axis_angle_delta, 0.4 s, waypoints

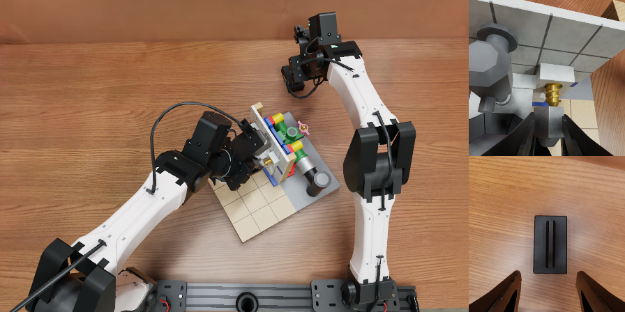R 581 -153 103, 48 12 -87, 25 -97 0, 48. L 281 -17 162, 21 -71 -68, -86 -46 21, 21. Camera 25 33 888, 36 0 -93, 0 -100 0

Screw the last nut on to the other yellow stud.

right rotation: 0.19 -0.30 -0.93 0.2; gripper: 4.8
left position: -0.2 -0.3 -0.1; rotation: -0.10 1.00 -0.03 1.8; gripper: 0.0
